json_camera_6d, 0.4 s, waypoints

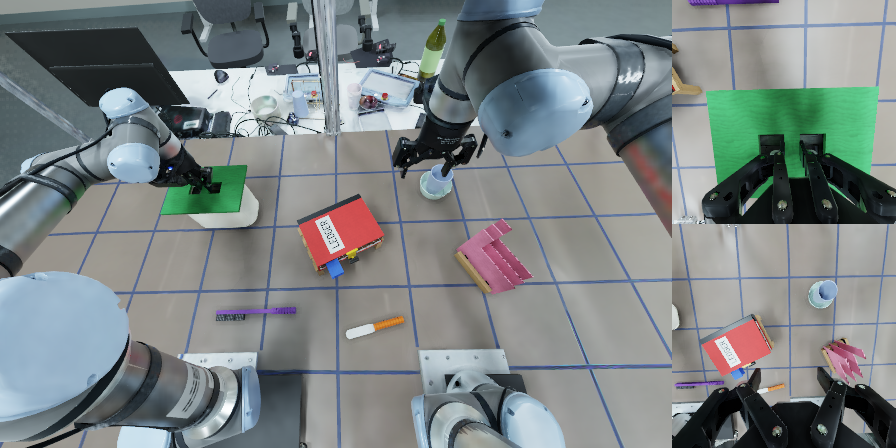R 196 -111 523, 6 42 90, 100 -3 -5, 87. L -431 -121 758, 5 41 91, -100 4 3, 24. Camera 810, -5 -42 -91
{"right": {"position": [0.196, -0.111, 0.523], "rotation": [-0.007, -0.905, 0.425, 0.998, -0.030, -0.047], "gripper": 0.087}, "left": {"position": [-0.431, -0.121, 0.758], "rotation": [0.021, 0.910, -0.414, -0.999, 0.038, 0.032], "gripper": 0.024}}

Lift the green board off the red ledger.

{"right": {"position": [0.196, -0.111, 0.523], "rotation": [-0.008, -0.905, 0.425, 0.998, -0.030, -0.047], "gripper": 0.088}, "left": {"position": [-0.429, -0.118, 0.766], "rotation": [0.023, 0.910, -0.415, -0.999, 0.040, 0.032], "gripper": 0.000}}
